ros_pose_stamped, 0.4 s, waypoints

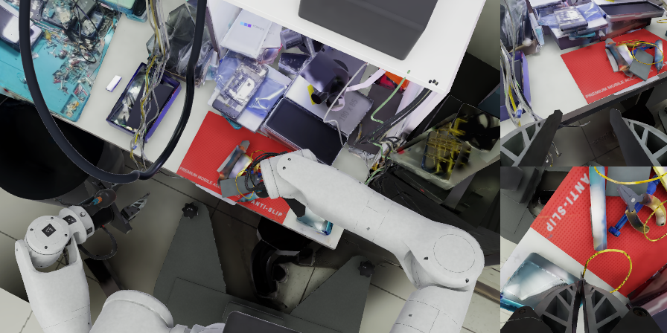R 385 20 80, 10 -8 -99, 84 54 4, 2. L 275 362 112, 73 -38 -57, -51 -86 -7, 52. Camera 129 41 1261, 23 8 -97, 31 -95 0
right_pose: {position: {x: 0.3851, y: 0.0200, z: 0.0796}, orientation: {x: 0.481, y: 0.874, z: -0.011, w: 0.066}}
right_gripper: {position: 0.0019}
left_pose: {position: {x: 0.2754, y: 0.3624, z: 0.1118}, orientation: {x: 0.851, y: -0.251, z: 0.453, w: 0.090}}
left_gripper: {position: 0.0524}

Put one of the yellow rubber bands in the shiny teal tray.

right_pose: {position: {x: 0.3708, y: -0.0476, z: 0.0767}, orientation: {x: 0.243, y: 0.958, z: -0.025, w: 0.150}}
right_gripper: {position: 0.0000}
left_pose: {position: {x: 0.2922, y: 0.3288, z: 0.0846}, orientation: {x: 0.831, y: -0.300, z: 0.459, w: 0.099}}
left_gripper: {position: 0.0351}
